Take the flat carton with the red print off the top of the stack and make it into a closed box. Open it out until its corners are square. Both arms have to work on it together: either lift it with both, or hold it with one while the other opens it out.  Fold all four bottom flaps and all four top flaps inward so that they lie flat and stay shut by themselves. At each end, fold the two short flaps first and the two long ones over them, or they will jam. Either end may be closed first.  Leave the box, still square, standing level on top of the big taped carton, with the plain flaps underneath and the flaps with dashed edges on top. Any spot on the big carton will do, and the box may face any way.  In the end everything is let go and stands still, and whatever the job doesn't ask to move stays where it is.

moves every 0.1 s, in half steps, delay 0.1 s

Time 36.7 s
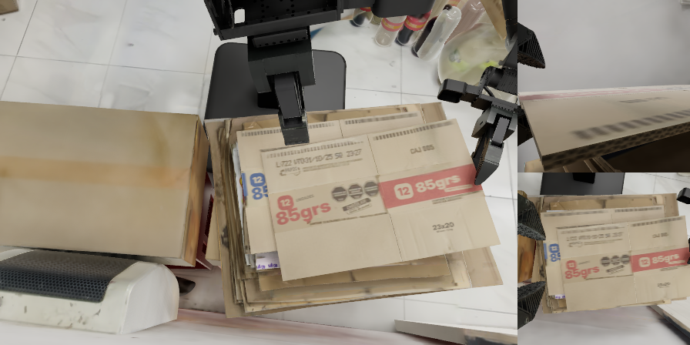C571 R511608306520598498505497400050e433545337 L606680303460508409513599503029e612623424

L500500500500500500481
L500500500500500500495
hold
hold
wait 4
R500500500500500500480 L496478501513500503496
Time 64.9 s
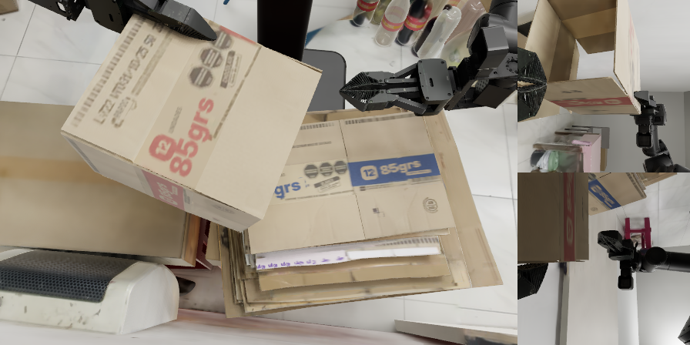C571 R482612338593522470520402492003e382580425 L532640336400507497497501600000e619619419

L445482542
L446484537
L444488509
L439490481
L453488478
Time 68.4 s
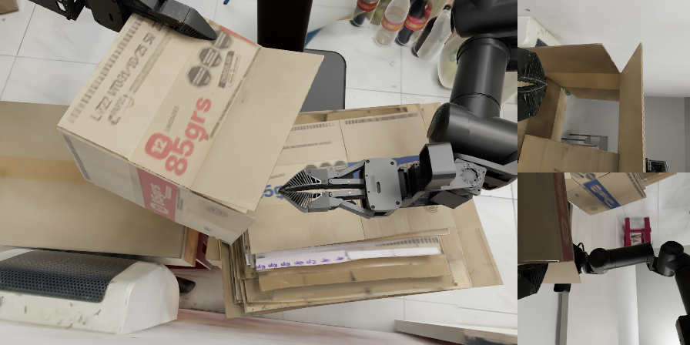C571 R482611338593522470520402492003e382580425 L506638287400507497497500600000e599635371

L485502429
L482500432
L476498434
L470498434
L468496436
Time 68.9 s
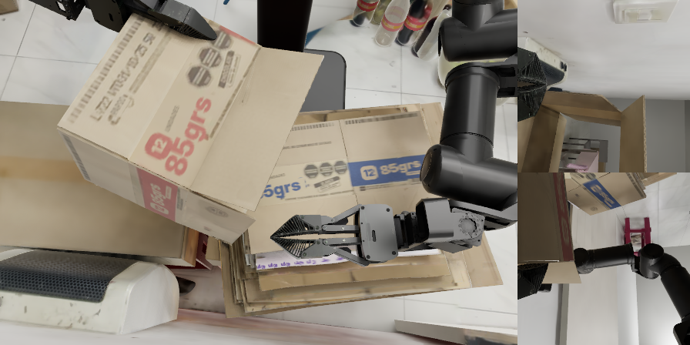C571 R482611338593522470520402492003e382580425 L502639270400507497497500600000e589632356

L453492463
L434486487
L440490500
L470492533
L491496560e543520542
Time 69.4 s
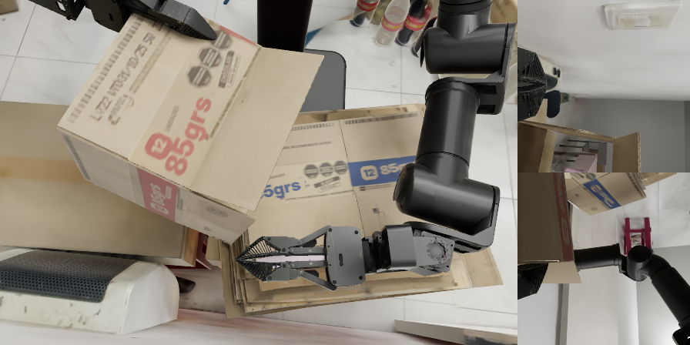C571 R482611338593522470520402492003e382580425 L490636264400507497497500600000e581629349

L499502566e545518546
L511510565
L521508569
R498500492 L516504581
R491502482 L502502593502506501500
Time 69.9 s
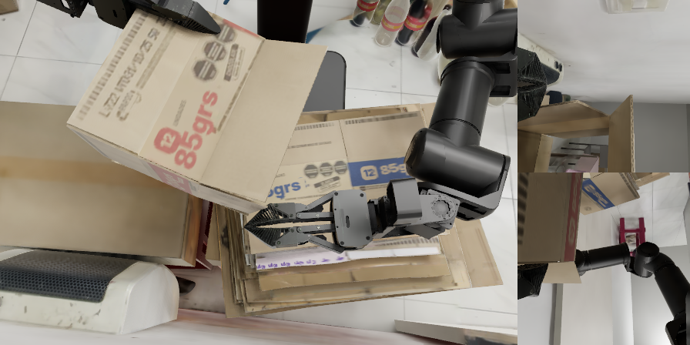C571 R484611341594521473520402492003e382580425 L494636276401509493493501600000e591633360

R487504476498506501498 L478492603501510504500
R486506471499508502497 L456480613502514506500
R486508471499508504497 L500500500500500500500
R490504478499506502497 L500500500500500500500
R490506472497508503500 L485490521499506502500
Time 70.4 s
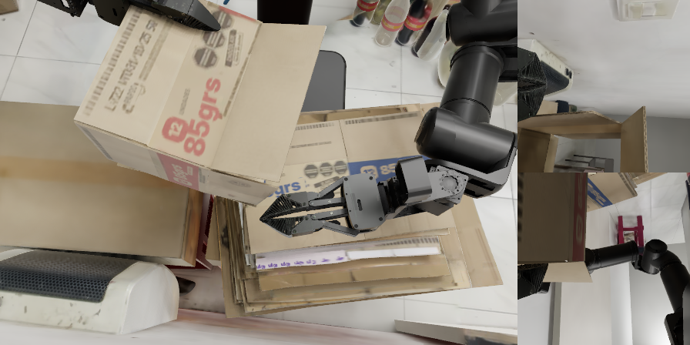C571 R483611340594520472519402492003e382580425 L499638279402512486486500599000e597635367

R495504489 L491502513
R496500493 L492502508
R496500493 L494500510
R496500493 L494500510
R496500493 L516516500501506502500
R496500493 L541530491501510502500
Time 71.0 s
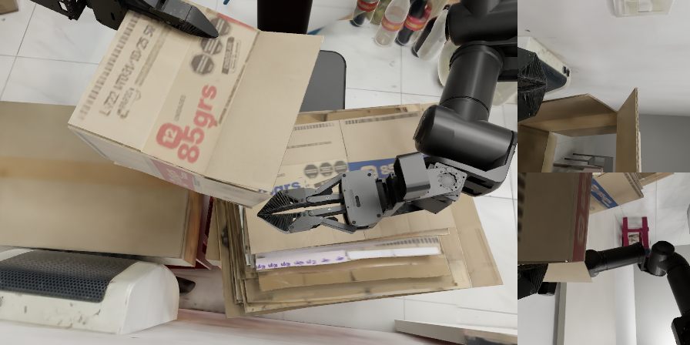C571 R483611339593521471520402492003e382580425 L499638280401511488488501599000e597635367

R496500493 L541532485
L542530503502504501500
L543534530501508504500
L546544533502506501500
L535538546
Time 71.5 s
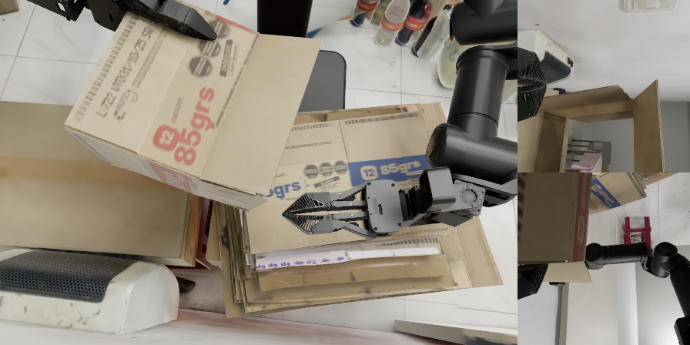C571 R482611338593521470520402492003e382580425 L509645282400508495495501600000e599634368

L526532559502502499500
L522530567
L522528567
L522526567502502501500
L519526561
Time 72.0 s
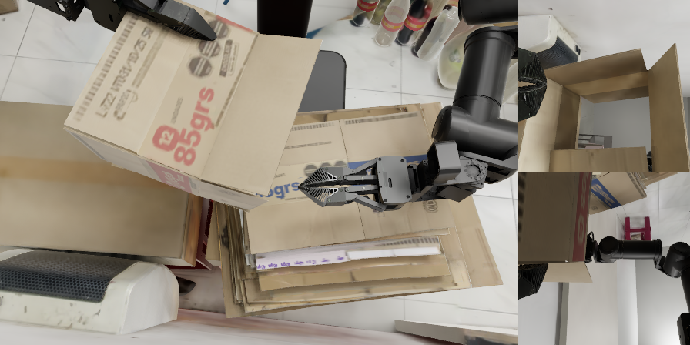C571 R482611338593521470520402492003e382580425 L515651296400508497497500600000e605634380

L511520541
L509514533
L511510532500502500500
L511514532
L507512527
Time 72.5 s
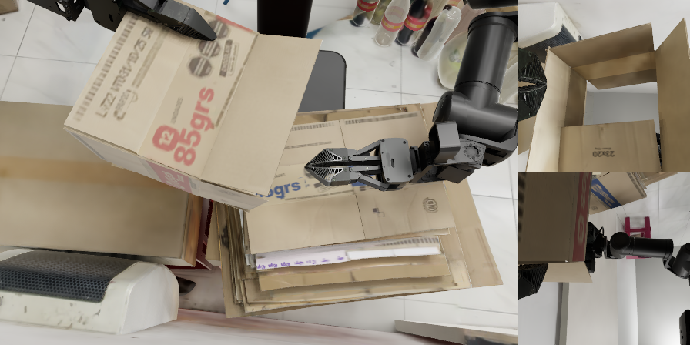C571 R482611338593521470520402492003e382580425 L519655306400507498498500600000e608634388

L506510523
L505506519
L505506517
L504506515
L504508515
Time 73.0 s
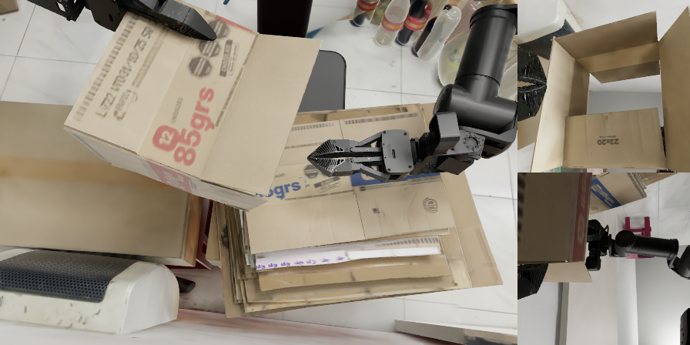C571 R482611338593521470520402492003e382580425 L520657310400507498498500600000e609633392

L504506514
L503504510
L501502504
hold
hold
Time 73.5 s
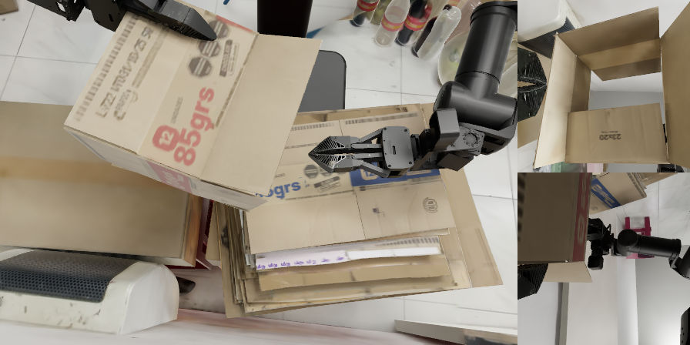C571 R482611338593521470520402492003e382580425 L521658312400507498498500600000e610633394

L487506528
L473510555
L472512564
L459510555
L445510550
L447508543
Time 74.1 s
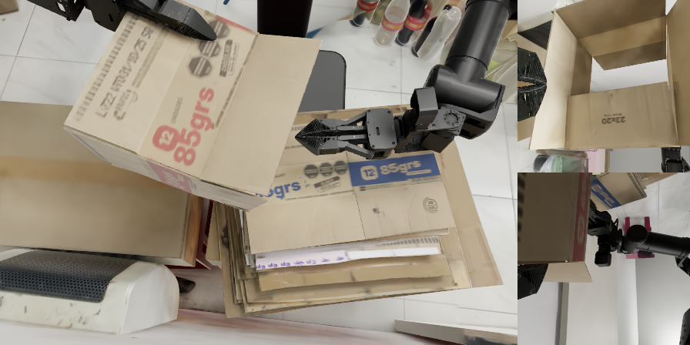C571 R482611338593521470520402492003e382580425 L513659322400508497497500600000e609633401

L454528531
L456548522
L467542515
L481530507
L490528503
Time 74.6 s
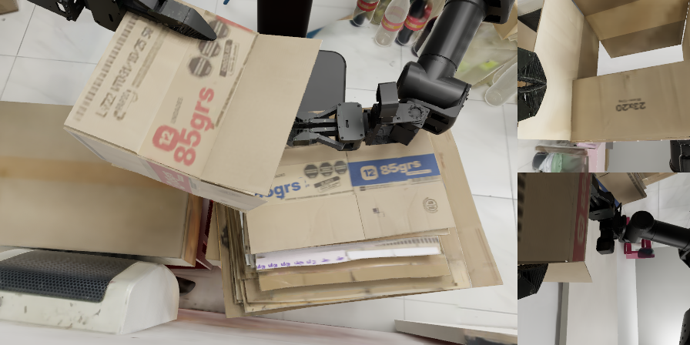C571 R482611338593521470520402492003e382580425 L503667329400507498498500600000e604636404

L495518503
L499506502
L496466518
L493430537
L493442560
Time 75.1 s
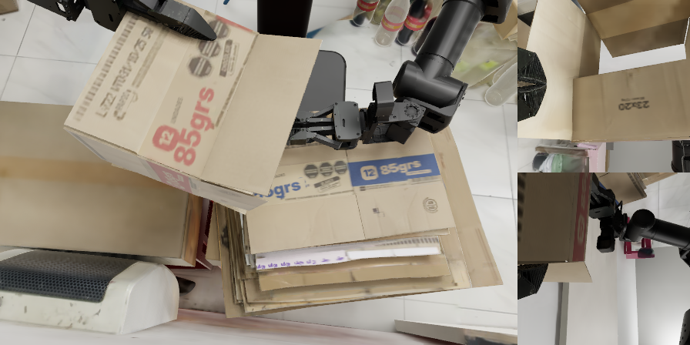C571 R482611338593521470520402492003e382580425 L502665331400508498498499600000e604635405

L493474574
L494490576
L491486575
L487484574
L484486573
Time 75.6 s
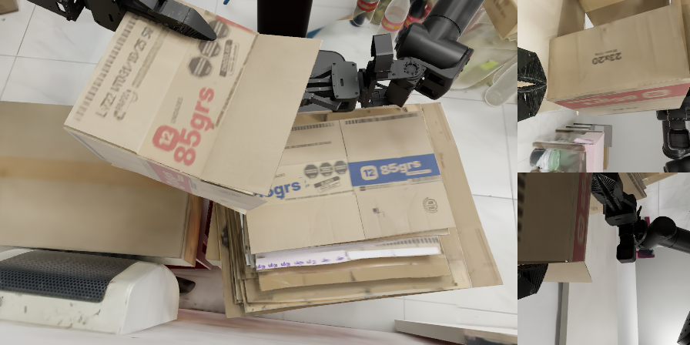C571 R482611338593521470520402492003e382580425 L500658347400508498498500600000e610629416

L470488550
L456490528
L456488514
L463488510
L471490508
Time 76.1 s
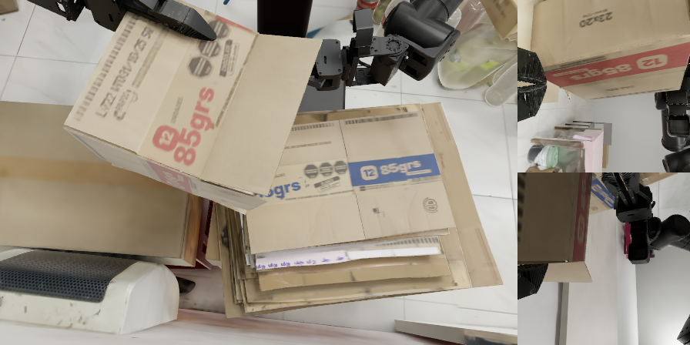C571 R482611338593521470520402492003e382580425 L492655356400508498498499600000e609627422

L477492506
L485496498
L491500490
L494502487
L495502491
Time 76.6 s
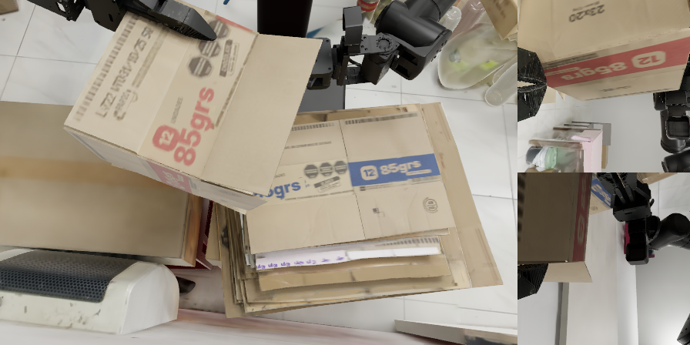C571 R482611338593521470520402492003e382580425 L488654355400508498498500600000e607629421

L496502493
L495504491
L496504493
L498502499
hold
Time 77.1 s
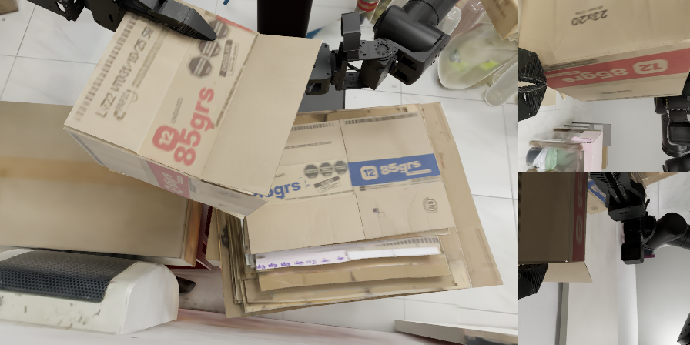C571 R482611338593521470520402492003e382580425 L487654353400508498498500600000e605631419

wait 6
L497500495
L495500491
L498500492
hold
L530506496
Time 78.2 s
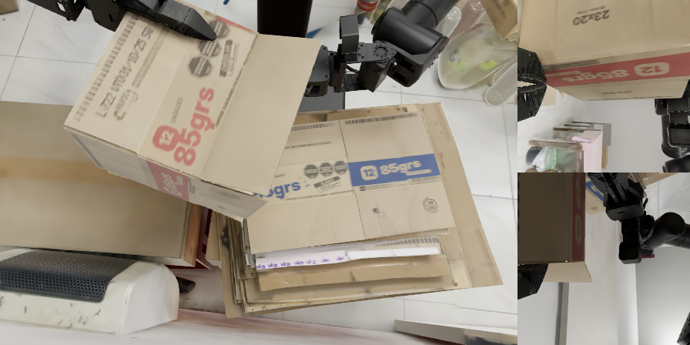C571 R482611338593521470520402492003e382580425 L487655352400508498498499600000e605631419

L559510495
L562518493
L555518481
L557518464
L553516459
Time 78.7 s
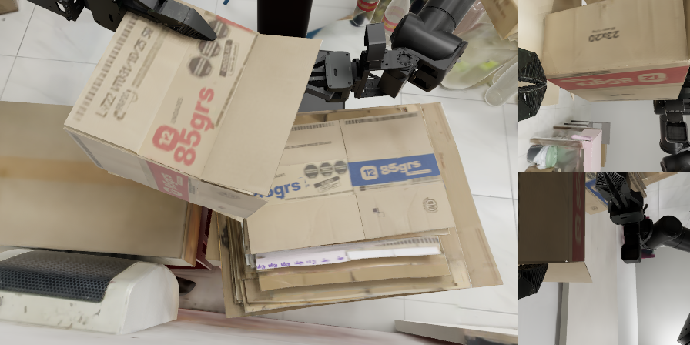C571 R482611338593521470520402492003e382580425 L499657349400507499499499600000e610628418

L544510449
L537504438
L533502439
L524498436
L516496429
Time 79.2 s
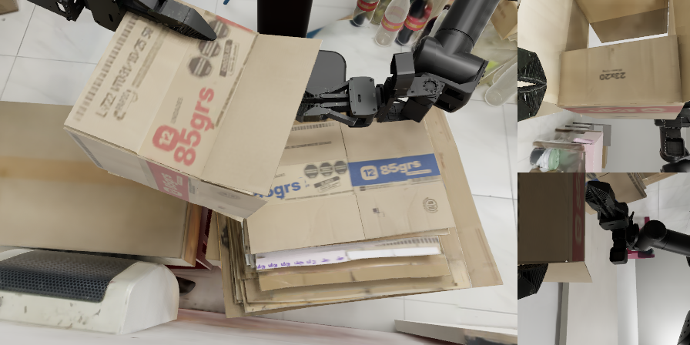C571 R482611338593521470520402492003e382580425 L508659337400507499499499600000e611630410

L512490430
L513490432
L513492432
L512492437
L506494461
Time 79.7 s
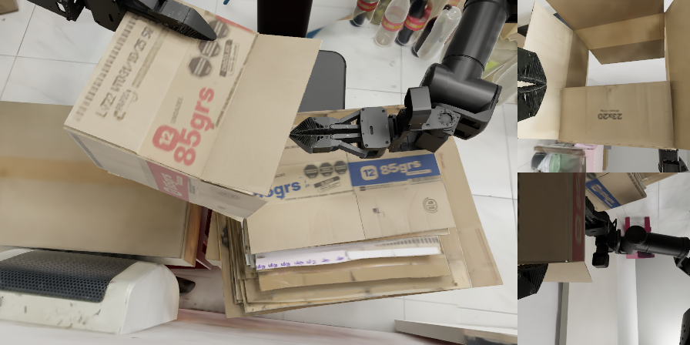C571 R482611338593521470520402492003e382580425 L512657320400508498498499600000e609633399

L504494468
L504496470
L506494467
L503496474
L503498479
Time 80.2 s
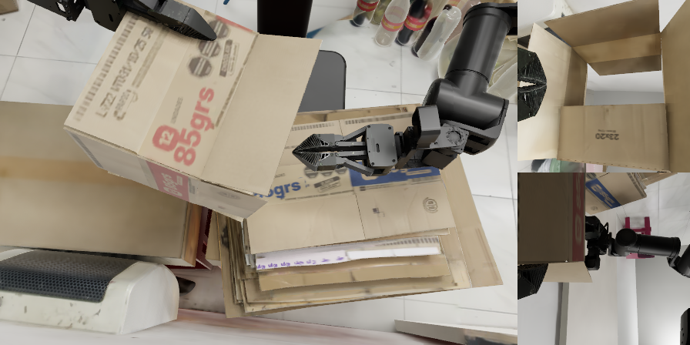C571 R482611338593521470520402492003e382580425 L513656312400508498498499600000e608634392

L504498482
L504498484
L502498485
L502498485
L501498487
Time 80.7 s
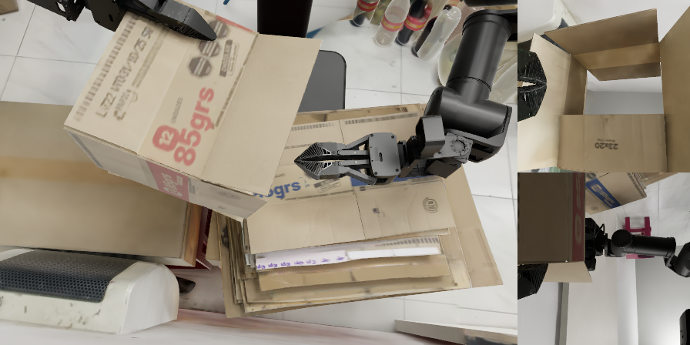C571 R482611338593521470520402492003e382580425 L514656308400508498498499600000e607635389

L500498494
hold
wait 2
L486474464
L472448429
L465428408
